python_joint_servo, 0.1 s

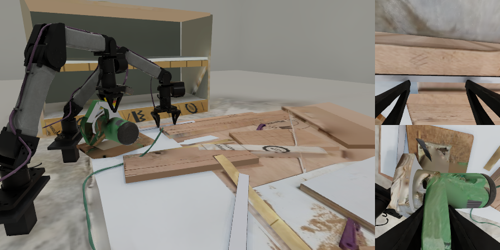R joints 59 119 113 -83 1 20, 209 112 159, 2 0 -100, 64 -77 1, 34. L joints 13 134 106 -61 1 -99, 440 331 20, 2 0 -100, 92 38 2, 88. Camera 371 -874 381, 14 95 -29, 99 -15 0
right.servo_j([1.027, 2.075, 1.971, -1.453, 0.024, 0.341])
right.gripper.move(0.034)
left.servo_j([0.230, 2.339, 1.845, -1.057, 0.010, -1.731])
left.gripper.move(0.088)

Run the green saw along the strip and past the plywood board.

right.servo_j([1.022, 2.071, 1.980, -1.482, 0.012, 0.362])
right.gripper.move(0.000)
left.servo_j([0.226, 2.365, 1.830, -1.050, -0.001, -1.726])
left.gripper.move(0.089)
